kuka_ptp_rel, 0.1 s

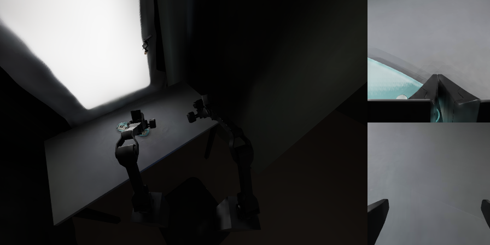R joints 21 129 113 -32 -16 -7, 539 7 131, 51 49 -71, 60 -79 -12, 86. L joints 14 117 73 -2 2 2, 511 372 37, 68 13 -72, 20 -98 0, 0. Camera -112 38 863, 62 4 -78, 5 -100 -1

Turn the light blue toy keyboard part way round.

R: GRIP(86.0)
L: PTP_REL {A1 -0.02, A2 -0.08, A3 -0.09, A4 0.13, A5 0.00, A6 -0.02}
